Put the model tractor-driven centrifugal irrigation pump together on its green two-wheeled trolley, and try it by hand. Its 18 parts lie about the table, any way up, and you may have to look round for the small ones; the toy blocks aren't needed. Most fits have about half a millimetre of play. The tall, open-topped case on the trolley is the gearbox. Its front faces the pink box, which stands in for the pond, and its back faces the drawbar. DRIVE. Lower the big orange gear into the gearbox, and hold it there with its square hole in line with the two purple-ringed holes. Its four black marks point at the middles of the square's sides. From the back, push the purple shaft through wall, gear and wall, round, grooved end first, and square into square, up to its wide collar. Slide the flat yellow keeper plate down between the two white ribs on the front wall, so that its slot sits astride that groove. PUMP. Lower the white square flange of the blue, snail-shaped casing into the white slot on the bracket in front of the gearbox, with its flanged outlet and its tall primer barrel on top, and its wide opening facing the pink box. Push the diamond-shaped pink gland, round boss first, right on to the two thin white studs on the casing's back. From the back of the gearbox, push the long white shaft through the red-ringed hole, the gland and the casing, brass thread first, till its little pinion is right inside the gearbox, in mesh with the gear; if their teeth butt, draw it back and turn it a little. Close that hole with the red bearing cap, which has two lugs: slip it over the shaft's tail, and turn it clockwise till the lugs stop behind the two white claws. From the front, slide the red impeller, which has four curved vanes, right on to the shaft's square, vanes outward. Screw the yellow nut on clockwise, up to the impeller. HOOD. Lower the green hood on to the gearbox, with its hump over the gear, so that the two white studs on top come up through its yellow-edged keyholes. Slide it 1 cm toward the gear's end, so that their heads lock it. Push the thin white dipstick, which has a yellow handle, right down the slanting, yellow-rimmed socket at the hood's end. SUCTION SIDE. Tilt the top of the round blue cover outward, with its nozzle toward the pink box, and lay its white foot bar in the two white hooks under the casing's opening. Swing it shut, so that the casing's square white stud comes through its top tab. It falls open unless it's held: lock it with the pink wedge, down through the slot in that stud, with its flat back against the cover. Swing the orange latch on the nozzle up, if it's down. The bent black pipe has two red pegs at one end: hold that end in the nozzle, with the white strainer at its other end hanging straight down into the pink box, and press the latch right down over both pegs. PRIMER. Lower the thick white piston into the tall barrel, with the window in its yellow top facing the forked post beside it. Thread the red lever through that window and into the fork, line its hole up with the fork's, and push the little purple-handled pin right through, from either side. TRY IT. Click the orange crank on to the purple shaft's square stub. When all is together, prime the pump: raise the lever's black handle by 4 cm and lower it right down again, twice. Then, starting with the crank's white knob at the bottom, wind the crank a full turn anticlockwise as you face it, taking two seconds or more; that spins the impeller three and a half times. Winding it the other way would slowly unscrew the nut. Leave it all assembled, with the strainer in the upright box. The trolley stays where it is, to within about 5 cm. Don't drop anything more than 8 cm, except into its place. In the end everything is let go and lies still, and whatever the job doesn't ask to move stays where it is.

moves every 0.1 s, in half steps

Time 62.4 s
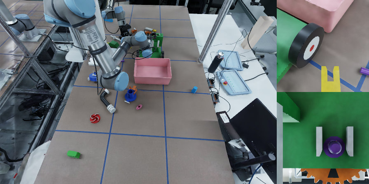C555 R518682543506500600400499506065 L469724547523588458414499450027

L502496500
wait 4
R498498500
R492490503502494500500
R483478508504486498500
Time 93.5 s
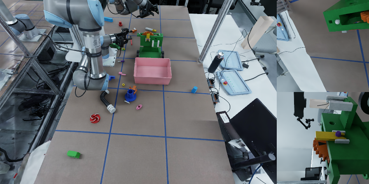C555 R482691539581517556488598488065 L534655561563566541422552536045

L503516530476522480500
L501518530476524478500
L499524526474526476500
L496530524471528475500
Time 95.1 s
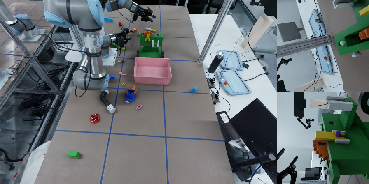C555 R482691539581517556488599488065 L530670565589544488462587531045

L482532482483516486500
L482530482485516485500
L482530480485514487500
L482528480485514487500
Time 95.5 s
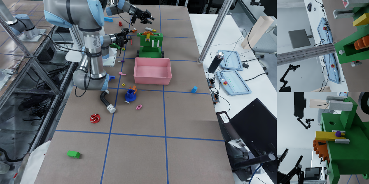C555 R482691539581517556488599488065 L529673563590538480468591527045

L484524483489512489500
L486522483489512489500
L486520483489510491500
L486520483491510491500
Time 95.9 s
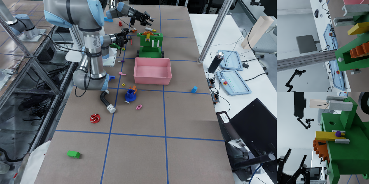C555 R482691539581517556488599488065 L527676561591532473474594523045

L488518483491510493500
L489516485491508493500
L489514485491508493500
L491514487493506493500
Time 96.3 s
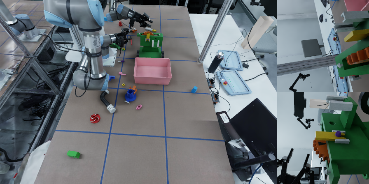C555 R482691539581517556488599488065 L526678559591528469478595521045

L491512487493506495500
L491510489493506495500
L493508489493506495500
L493506489493506495500
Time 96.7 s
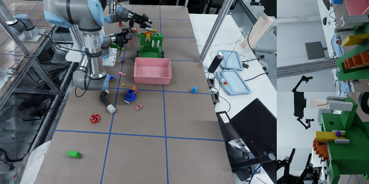C555 R482691539581517556488599488065 L525679558591524466481596519045

L493506489493506495500
L493506489494506497500
L493506491494506497500
L493504491496506496500
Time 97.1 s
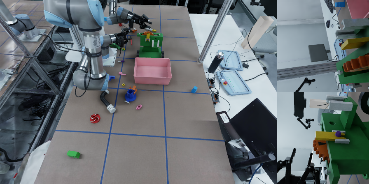C555 R482691539581517556488599488065 L525680557591522464483597517045

L493504491496506496500
L495504490496506496500
L495504490495506494500
L495506490493506495500
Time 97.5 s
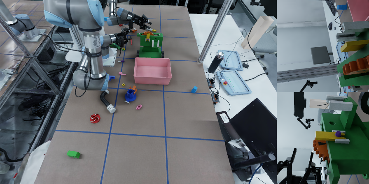C555 R482691539581517556488599488065 L524680556590519461486598515045

L493506491493506495500
L493506491494506497500
L493504491494504497500
L495504490496504496500
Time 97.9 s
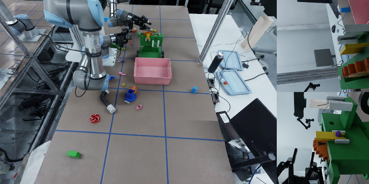C555 R482691539581517556488599488065 L524681556590517459488598513045

L495502492
L497502494
L497500494
L498500496
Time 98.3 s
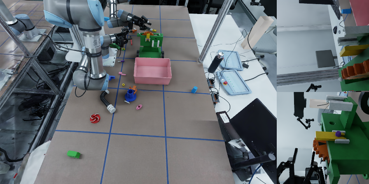C555 R482691539581517556488599488065 L524681555589515458489599512045

L498500496
hold
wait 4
R500500500498498500500
R494500501492492501500
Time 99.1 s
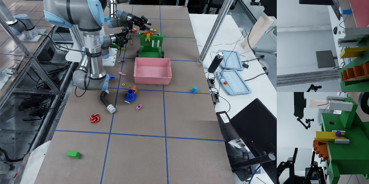C555 R482691539581517556488598488065 L523681555589515458489599512045

R486498501484484504500
R476498498474472504500
R463500493465462507500
R448506483455454512500
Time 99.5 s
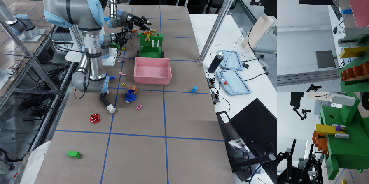C555 R479691539575524562488597477065 L523681555589515458489599512045

R434510466447448517500
R420516445442444522500
R410518422438444526500
R402518401439446530500
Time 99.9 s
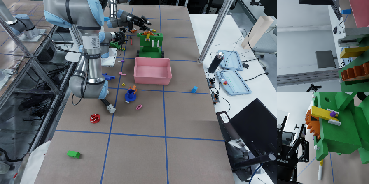C555 R472692535559542569488589456065 L523681555589515458489599512045

R399514385439450534500
R400508375443456536500
R408502376449462533500
R421498387459470530500
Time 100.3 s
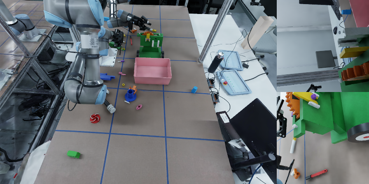C555 R458694520535568565489572431065 L523681555589515458489599512045

R441496411468478523500
R462496439479486514500
R478496464489492507500
R490498481494496505500
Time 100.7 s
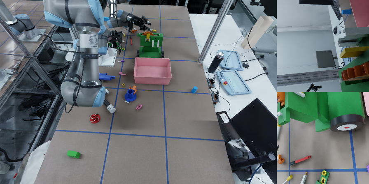C555 R453694512526576559489563423065 L523681555589515458489599512045

R495498490
R499500494
hold
hold
